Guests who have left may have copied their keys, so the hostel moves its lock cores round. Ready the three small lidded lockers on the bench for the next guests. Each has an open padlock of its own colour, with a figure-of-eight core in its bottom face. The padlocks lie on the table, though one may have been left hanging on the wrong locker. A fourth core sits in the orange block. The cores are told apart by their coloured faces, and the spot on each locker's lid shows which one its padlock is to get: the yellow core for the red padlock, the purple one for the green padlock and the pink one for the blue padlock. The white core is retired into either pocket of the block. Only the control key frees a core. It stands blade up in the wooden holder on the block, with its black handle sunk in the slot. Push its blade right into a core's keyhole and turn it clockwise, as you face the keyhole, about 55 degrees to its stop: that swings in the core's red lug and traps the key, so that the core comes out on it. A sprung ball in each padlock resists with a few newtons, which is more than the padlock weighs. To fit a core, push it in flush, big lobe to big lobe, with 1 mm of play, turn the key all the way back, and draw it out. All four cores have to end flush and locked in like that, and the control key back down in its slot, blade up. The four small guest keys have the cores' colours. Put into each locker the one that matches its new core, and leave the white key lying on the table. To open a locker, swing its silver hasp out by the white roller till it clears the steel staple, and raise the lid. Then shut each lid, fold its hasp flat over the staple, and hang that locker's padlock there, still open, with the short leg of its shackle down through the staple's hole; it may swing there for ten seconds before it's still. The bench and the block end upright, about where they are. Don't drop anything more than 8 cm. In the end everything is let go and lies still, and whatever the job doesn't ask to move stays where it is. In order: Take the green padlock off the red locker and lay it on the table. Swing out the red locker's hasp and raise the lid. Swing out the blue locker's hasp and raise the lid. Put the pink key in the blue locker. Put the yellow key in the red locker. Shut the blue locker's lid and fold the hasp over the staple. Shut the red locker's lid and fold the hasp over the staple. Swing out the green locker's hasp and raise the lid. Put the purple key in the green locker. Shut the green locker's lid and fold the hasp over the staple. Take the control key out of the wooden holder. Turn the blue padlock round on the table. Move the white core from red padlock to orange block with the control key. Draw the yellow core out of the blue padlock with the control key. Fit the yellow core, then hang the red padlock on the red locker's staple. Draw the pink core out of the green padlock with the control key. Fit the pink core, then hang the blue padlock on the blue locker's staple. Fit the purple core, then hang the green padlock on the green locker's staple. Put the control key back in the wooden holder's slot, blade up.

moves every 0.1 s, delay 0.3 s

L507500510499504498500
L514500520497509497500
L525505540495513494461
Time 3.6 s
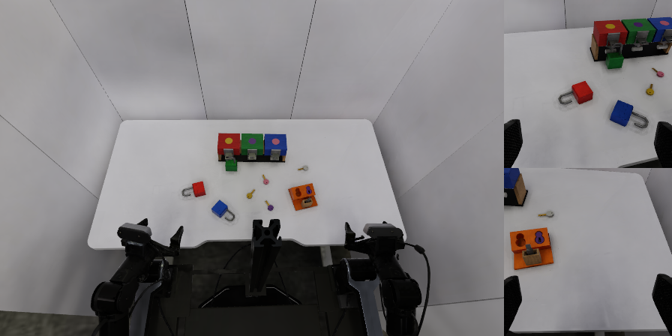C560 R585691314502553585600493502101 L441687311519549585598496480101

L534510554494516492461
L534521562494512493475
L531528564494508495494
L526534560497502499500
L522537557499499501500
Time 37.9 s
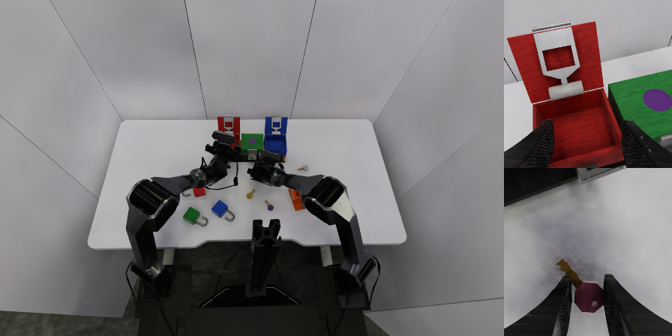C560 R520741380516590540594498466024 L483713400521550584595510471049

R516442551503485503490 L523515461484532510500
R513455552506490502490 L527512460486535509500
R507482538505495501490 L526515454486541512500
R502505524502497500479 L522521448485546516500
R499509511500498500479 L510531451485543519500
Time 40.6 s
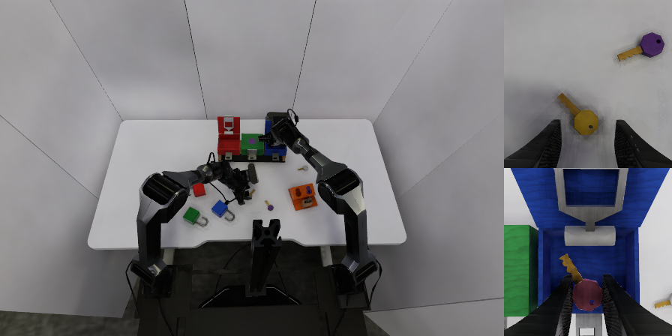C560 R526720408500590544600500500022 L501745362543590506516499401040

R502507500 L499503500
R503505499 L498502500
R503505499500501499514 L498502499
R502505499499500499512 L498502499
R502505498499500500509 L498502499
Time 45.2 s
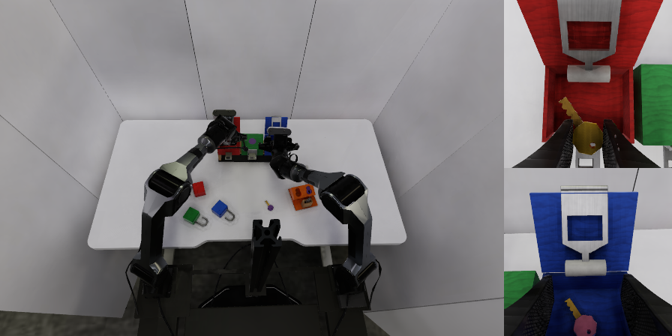C560 R528715412501546589600500498052 L480716405499590544600501500022

R496502502 L501517508
R496500500 L501509504
R496501500 L501503502
R496501500 L501501502
R497501500499498500460 L501502501501500499514
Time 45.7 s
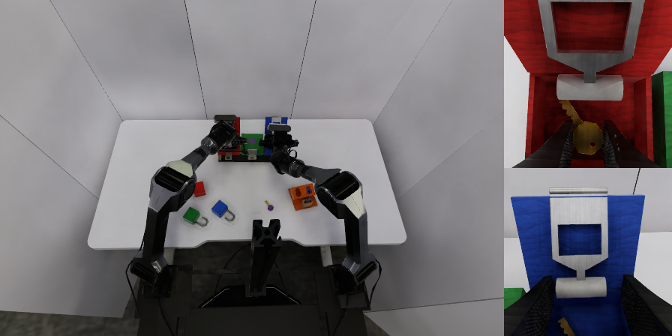C560 R528718417502546589600500498052 L480726409499590543600501500022

R499500500499499500460 L501502501501500499512
R499500500500499500463 L501501501501500499509
R501500500500500500467
R501500500500500500467
R501500500500500500467
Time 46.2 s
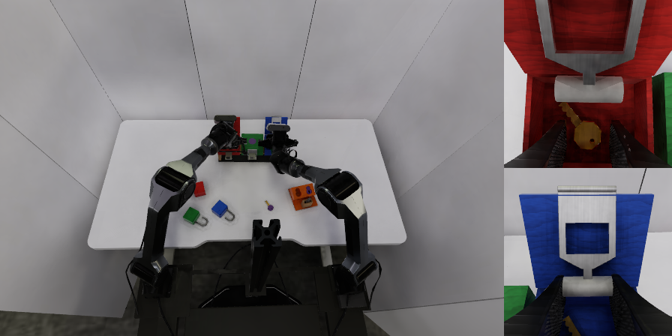C560 R527718417500547588600500500034 L480726409499590544600500501032

R500495488 L501490495
R499490477 L502480491
R500490462 L501468486
R501494453 L500459483
R501502448 L501467484501506491500
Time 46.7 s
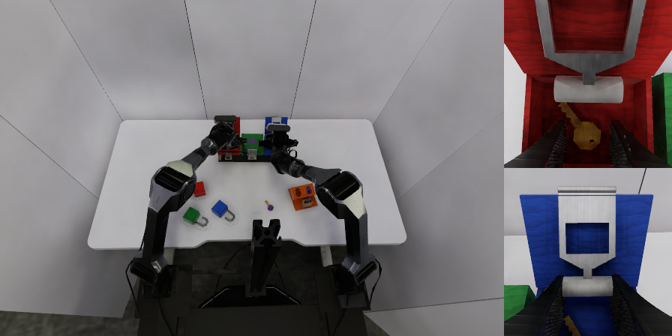C560 R527718417500547588600500500034 L480726409500590544600500500033

R502506448 L502477488502511481500
R502518453500500500490 L508487493510515474500
R502529457500500499490 L510491499517514470500
R502536468 L510491503524509478500
R502539476 L507489506527504486500
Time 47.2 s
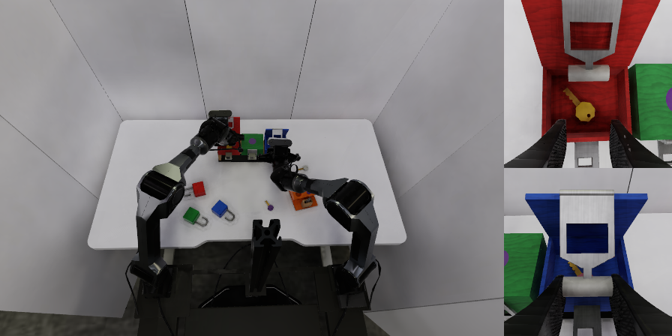C560 R527717398500548588600500500034 L479714404513588547599489495033

R503537487 L502490506525498495500
R504533493 L497492506522495501500
R504521496 L502490504520494503500
R504511496 L508488503520495504500
R502504497500501500490 L508488502520492508519
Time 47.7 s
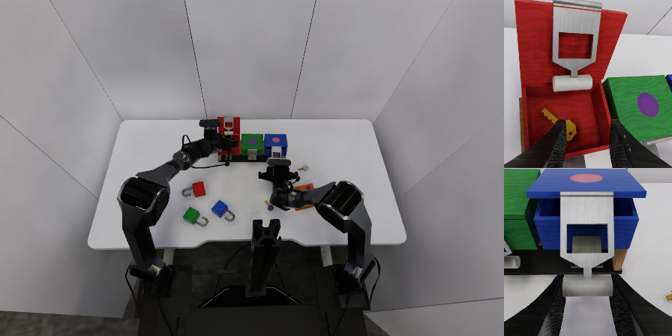C560 R527730388499548588600500501034 L480713405535565567593470480033

R501501498 L505488502519488511519
R501501498 L498498499512482516510
R501502498 L492508496505478518500
R501502498 L492513504500484513500
R501502498 L494512514499491507500
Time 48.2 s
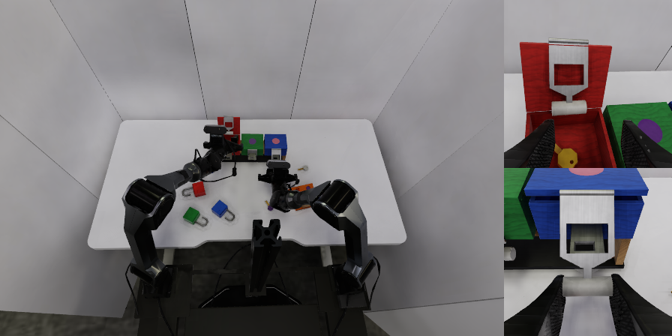C560 R527733388499547588600500501034 L482709406521547586598486484051

R501502498 L499506513500497502500
R501502498 L501502508
R501502498 L501500504
R502501499 L502498503
R502501499 L502498503
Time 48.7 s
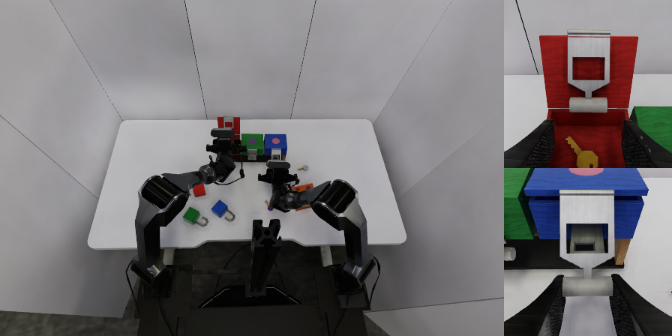C560 R527733388499547588600500501034 L480714408500547588600500500051

R502501499 L502499502
R502501499 L501499502
hold
hold
hold
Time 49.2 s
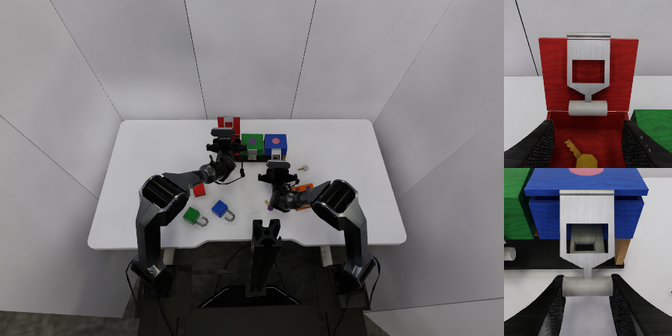C560 R527733388499547588600500501034 L480713409500546589600500500051

hold
R501504499 L500505508
R501507499 L500509516
R500509505501500500490 L500512521
R499508511502500501490 L501512522
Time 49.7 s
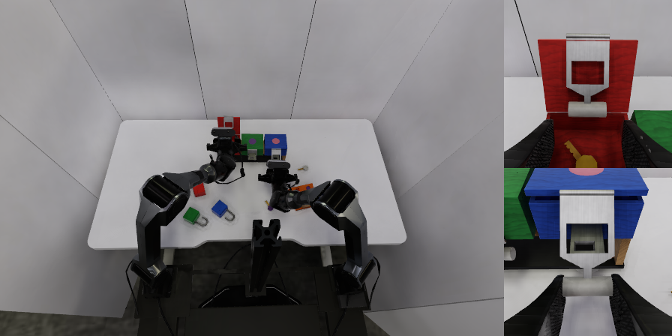C560 R527733388499547588600500501034 L480713409500546589600500500051

R498509517 L503508514
R498511522 L504504506
R498510526 L504501502
R499507529 L505499500
R499503530 L505499500
